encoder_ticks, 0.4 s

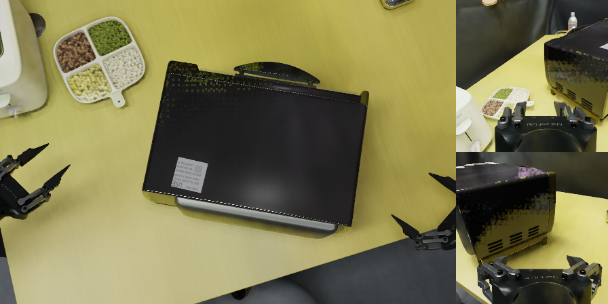R joints -110 51 56 109 23 -1 -55, 318 -285 98, 58 67 -45, 76 -65 1, 102. L joints 142 -42 -76 -118 -40 -5 35, 334 340 174, 72 -54 -44, -64 -75 -14, 50. Camera 148 35 1146, 21 1 -98, 6 -100 0
793,2629,2682,3284,2308,2034,1418,102,3664,1573,1187,707,1591,1986,2445,50

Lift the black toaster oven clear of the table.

831,2606,2649,3243,2314,2065,1385,102,3629,1599,1254,738,1626,1927,2427,21
